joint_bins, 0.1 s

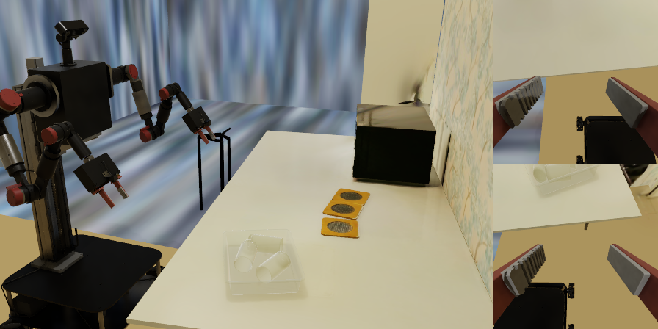R joints 125 -77 -82 -113 15 112 -2, 508 -379 215, 61 1 -79, 0 -100 -1, 70. L joints -104 -87 112 -135 6 113 -20, 510 378 214, 59 0 -81, 0 -100 0, 70. Torso joints 530. Base. Head 0 48. Camera 1442 -1635 890, -33 88 -34, 94 35 0

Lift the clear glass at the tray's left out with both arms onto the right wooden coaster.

128 128 128 128 128 128 128 255 128 128 128 128 128 128 128 255 128 130 128 128 128 128
